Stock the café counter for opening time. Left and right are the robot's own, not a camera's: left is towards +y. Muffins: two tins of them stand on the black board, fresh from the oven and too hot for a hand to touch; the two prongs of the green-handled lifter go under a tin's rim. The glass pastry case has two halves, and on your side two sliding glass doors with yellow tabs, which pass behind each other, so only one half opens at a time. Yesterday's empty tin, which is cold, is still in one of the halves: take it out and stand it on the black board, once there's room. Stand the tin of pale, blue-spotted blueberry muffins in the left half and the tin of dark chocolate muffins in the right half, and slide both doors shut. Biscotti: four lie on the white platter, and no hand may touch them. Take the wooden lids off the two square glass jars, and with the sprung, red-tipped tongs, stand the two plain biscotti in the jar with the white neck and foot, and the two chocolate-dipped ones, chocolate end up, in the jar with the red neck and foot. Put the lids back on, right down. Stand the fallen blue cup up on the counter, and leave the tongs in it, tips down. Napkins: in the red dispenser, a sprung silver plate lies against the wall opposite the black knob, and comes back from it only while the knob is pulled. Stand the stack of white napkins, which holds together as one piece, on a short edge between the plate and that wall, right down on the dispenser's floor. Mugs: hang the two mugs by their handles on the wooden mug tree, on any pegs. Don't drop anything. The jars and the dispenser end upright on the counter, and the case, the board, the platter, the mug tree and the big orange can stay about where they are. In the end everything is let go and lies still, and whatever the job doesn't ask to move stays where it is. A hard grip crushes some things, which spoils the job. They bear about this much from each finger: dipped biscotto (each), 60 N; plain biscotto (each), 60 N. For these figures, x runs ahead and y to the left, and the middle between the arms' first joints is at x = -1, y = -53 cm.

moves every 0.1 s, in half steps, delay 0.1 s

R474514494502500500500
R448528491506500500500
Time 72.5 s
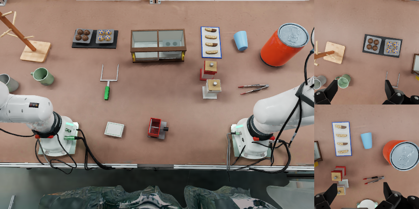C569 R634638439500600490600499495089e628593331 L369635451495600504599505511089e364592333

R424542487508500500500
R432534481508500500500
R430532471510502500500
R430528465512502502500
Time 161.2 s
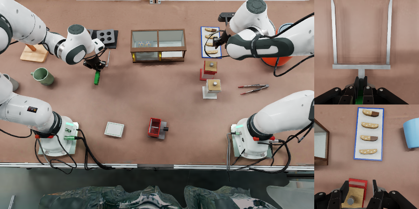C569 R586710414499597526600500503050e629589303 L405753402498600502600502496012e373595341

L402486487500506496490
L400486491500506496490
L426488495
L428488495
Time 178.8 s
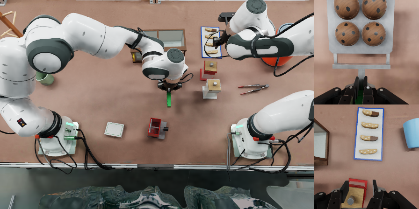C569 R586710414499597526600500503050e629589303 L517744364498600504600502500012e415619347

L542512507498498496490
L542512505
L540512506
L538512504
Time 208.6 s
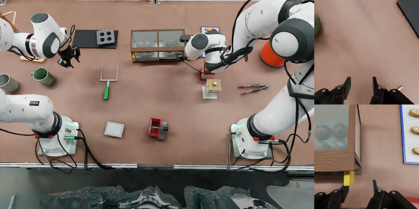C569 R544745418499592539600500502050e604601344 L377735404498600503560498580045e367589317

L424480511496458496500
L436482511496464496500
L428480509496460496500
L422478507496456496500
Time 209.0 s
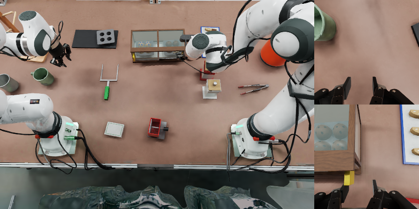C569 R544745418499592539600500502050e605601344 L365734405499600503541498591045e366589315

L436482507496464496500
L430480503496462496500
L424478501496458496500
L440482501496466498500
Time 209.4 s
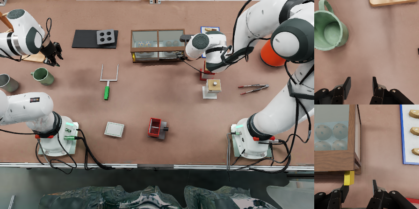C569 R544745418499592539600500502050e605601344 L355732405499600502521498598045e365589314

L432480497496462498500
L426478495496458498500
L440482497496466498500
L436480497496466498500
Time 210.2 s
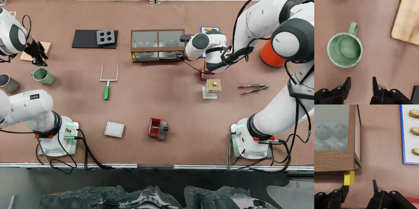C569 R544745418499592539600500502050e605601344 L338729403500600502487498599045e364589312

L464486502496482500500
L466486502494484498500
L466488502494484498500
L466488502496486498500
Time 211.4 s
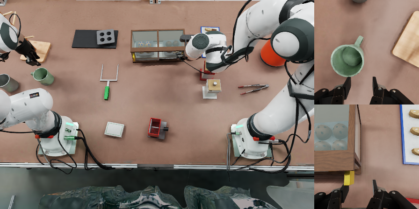C569 R544745418499592539600500502050e605601344 L330727402499600502469498595045e363589312

L490494504
L490496504
L494500504
L498504504
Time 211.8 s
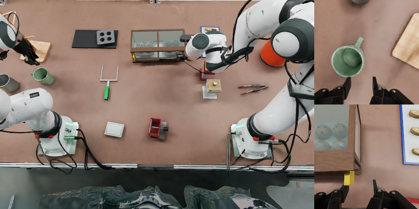C569 R544745418499592539600500502050e605601344 L329725402500600501468499595045e363589312

L502506504
L502508504
L500508502
L500506502
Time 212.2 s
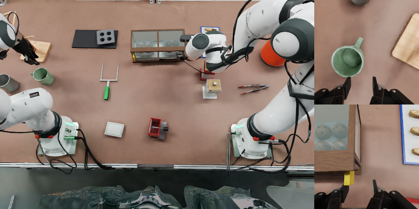C569 R544745418499592539600500502050e605601344 L329725403500600501468499595045e363589313

L498504502
hold
hold
hold
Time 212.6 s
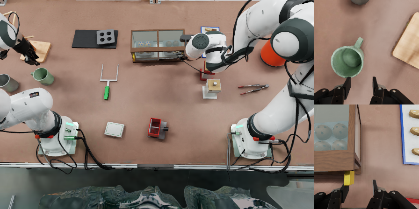C569 R544745418499592539600500502050e605601344 L329726403500600500469500595045e363589314

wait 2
R488496494 L488522494
R474488486 L476546490
R472460476 L472560486
R470432466 L474566482
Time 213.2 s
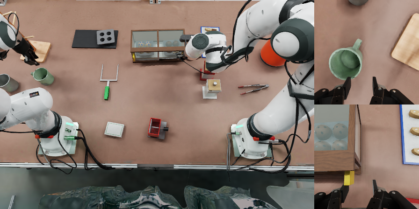C569 R544745418499592539600500502050e605601343 L327728403500600501469499595045e362589316

R470406458 L480564482
R477414458 L488546484
R510420464496500502500 L492542486
R540430472492500502500 L496540488
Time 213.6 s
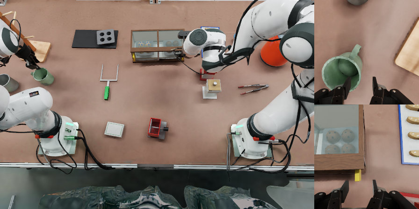C569 R542734416500592539600499502050e608597336 L324737402501600500469500595045e358590323

R546444479492500502500 L498536490
R556448485492500504500 L498542488
R560450487492502504500 L498546488
R548458485492500504500 L498542486
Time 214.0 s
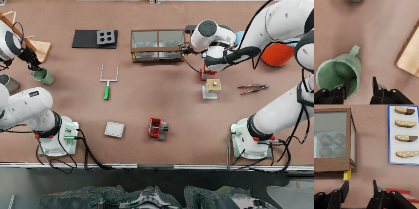C569 R551728417501594535600499501050e612593329 L324741402501600500469500595045e356591327

R552456491492500504500 L498530486
R556456493492500504500 L498518486
R556458497492500504500 L498506488
R562456501492502504500 L496500490
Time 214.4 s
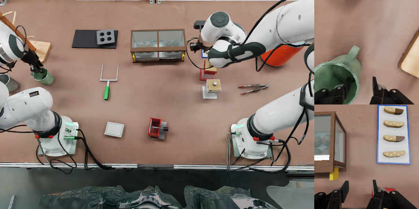C569 R564723418501596530600499500050e617591322 L324746402501600500469500595045e353592331

R564454501492502504500 L496500490
R566452501492502506500 L496500490
R566452503492502506500 L498500490500500502460
R568452503492502506500 L502500490500500502460
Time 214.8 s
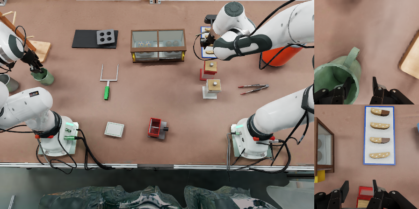C569 R575719420502597525600498499050e620590318 L323746401500600500469500595045e353592331

R566452505490502506500 L504498494500498502460
R564452507490502506500 L506498496500498500474
R562450509490500506500 L506496500500498500491
R560448513492500506500 L506496498500498500492
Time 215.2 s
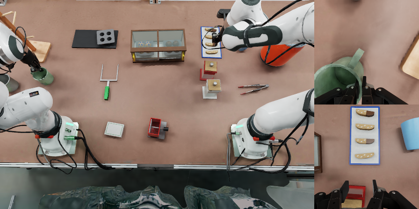C569 R590714422503598520600498497050e624589313 L323746401500600500470500595008e353592331

R558448517492500506500 L506496498500498500493
R558448519490502508500 L504496498500498500493
R556450521490502508500 L504498498
R556450523490502508500 L502498500
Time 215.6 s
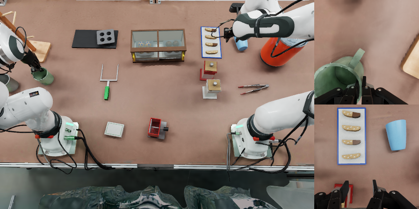C569 R604709424503599514600497496050e627589311 L323746400500600500469500595008e353592331

R556450525492502508500
R554450525492500508500
R554452525490500508500
R554452527490500508500
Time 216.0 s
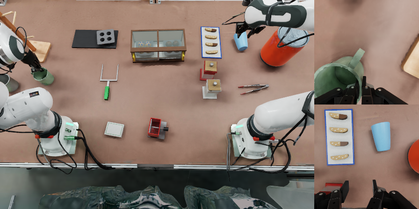C569 R620702426503600508600497494050e629589311 L324746400500600500469500595008e354592331

R554454531490502508500
R552456535490502508500 L500468502
R550462539490500506500 L500438504502504500493
R551466543490500506500 L502410504
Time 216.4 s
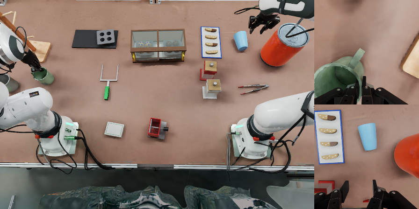C569 R633695427503600503600497492050e630589311 L323744401500600500469500595008e355591328

R529480544492500506500 L502418504
R504492540496498506500 L506414514510518498493
R480500536498498506500 L510416524518532496493
R468504530498498506500 L512442518514528494493
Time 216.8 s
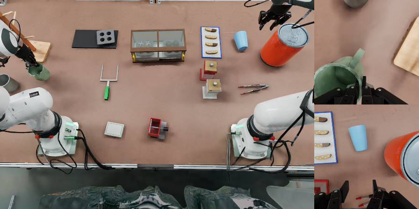C569 R641693429503600500600497491050e631589314 L323731403498600504475495597008e360590318

R466502528498498508500 L518446520518532492493
R466500526500498508500 L520444526520536492493
R466498528500498508500 L522438534524544494493
R470500524 L522430538528546496493
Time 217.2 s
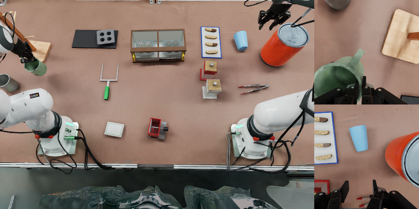C569 R639693430501600500600499491050e630590316 L325723406502599514492486599008e362589310

R478502518 L524426538530548498493
R486502510 L524424538530548498493
R496502504 L524424540532548500493
L522424540532546502493
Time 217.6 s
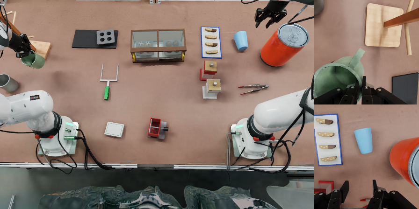C569 R636693433500600499600500492050e630590318 L327713412506596527515473595008e362590301

R502496496 L523426542532546504493
R502496494 L521426542534546506493
R502496494 L521424544536544508493
R502496494 L519424546536544510493
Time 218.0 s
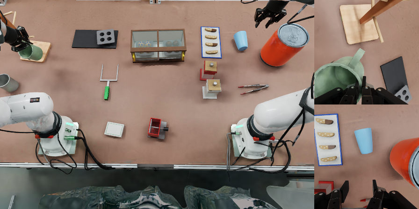C569 R636693433500600499600500492050e630590319 L330702417511591539537460584008e361591293

R502496494 L517422546536542512493
R502496494 L517422546538542514493
R502496494 L515420546538540516493
R502496494 L515420546538540516493
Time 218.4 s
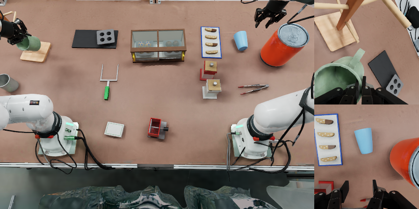C569 R636693433500600499600500492050e630590319 L333692423514585551556451566008e357593286

R502496494 L510440534528528512493
R502496494 L508444532528526512493
R502498494 L504446532526524512493
R500500496 L504446534526522512493
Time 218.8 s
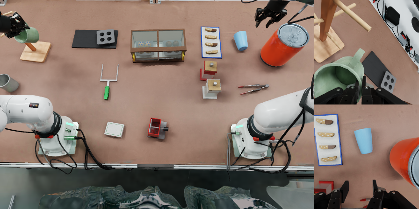C569 R637693433500600500600500492050e630590318 L335685427517580558567447552007e354595282

R500502496 L500458526520516508493
R500504496 L500460526518514508493
R500504498 L496462524518512508493
L496462524518512508493
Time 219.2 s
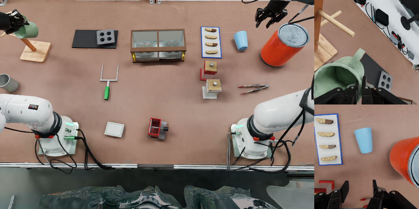C569 R637693432500600499600500492050e630590318 L337681429519576563573446542007e350596280

L496462524518510508493
L496462522516510508493e498500500
L496464522516510508493e498500500
L494464522516510508493
